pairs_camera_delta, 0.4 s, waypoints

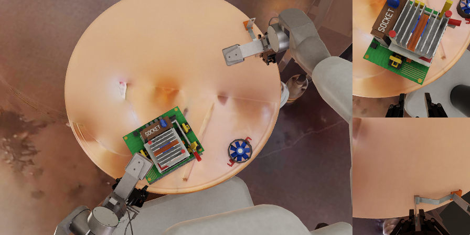R 250 -189 1331, -5 4 100, -26 -96 3, 8. L -100 174 1185, 28 -21 94, 83 54 -13, 35. Camera 1304, 0 -23 -97

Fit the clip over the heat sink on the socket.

R: position x=+0 y=+1 z=+1 rotation rx=+0.1 ry=-0.6 rz=-0.2 grip=-8 | L: position x=+0 y=+0 z=+0 rotation rx=+0.0 ry=+0.2 rz=-0.1 grip=-1
